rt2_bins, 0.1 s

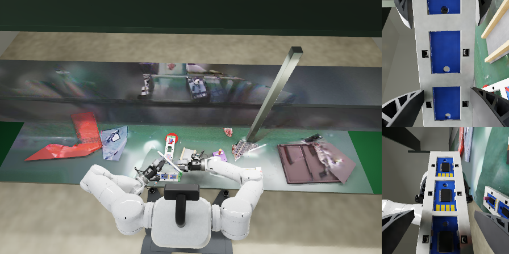R 338 71 139, -3 100 -1, -1 -1 -100, 79. L 384 161 138, 77 -64 0, 0 0 -100, 62. Camera -96 -41 1377, 51 2 -86, 3 -100 -1

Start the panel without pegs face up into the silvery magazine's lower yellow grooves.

0 127 129 128 128 128 128 30 128 128 128 128 128 128 119
